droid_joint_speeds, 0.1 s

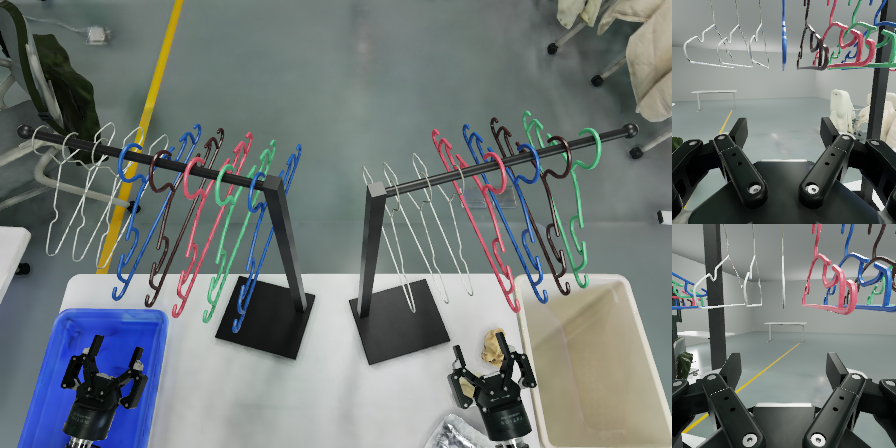R joints -9 -34 63 97 38 37 8, 396 -264 359, 93 28 22, 29 -96 0, 79. L joints 12 34 -76 -76 -61 -41 26, 389 393 335, 95 -25 20, -25 -97 0, 79. Camera 159 -25 1223, 48 2 -88, 2 -100 -1

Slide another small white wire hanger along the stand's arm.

[-0.04, -0.01, 0.00, -0.03, -0.01, 0.05, -0.03, 0.09, 0.00, 0.00, 0.00, 0.00, 0.00, 0.00, 0.00, 0.08]
